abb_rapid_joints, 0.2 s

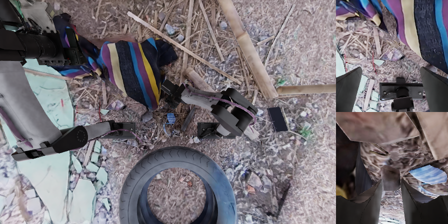R joints 54 107 54 -29 -4 95, 157 -9 68, 3 15 -99, -66 -74 -13, 28. L joints 12 85 111 -87 5 10, 277 350 408, 49 1 -87, 1 -100 -1, 87. Camera 53 3 854, 7 -1 -100, 0 -100 1
T_ROB_R: MoveAbsJ [53.8,107.5,53.7,-28.7,-3.7,95.5], vmax, fine, tool0;
T_ROB_R: g_MoveTo 27.7;
T_ROB_L: MoveAbsJ [11.9,85.0,110.6,-86.5,4.8,10.2], vmax, fine, tool0;
T_ROB_L: g_MoveTo 87.0;

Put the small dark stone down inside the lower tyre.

T_ROB_R: MoveAbsJ [53.7,106.6,54.2,-29.0,-3.8,94.9], vmax, fine, tool0;
T_ROB_R: g_MoveTo 10.2;
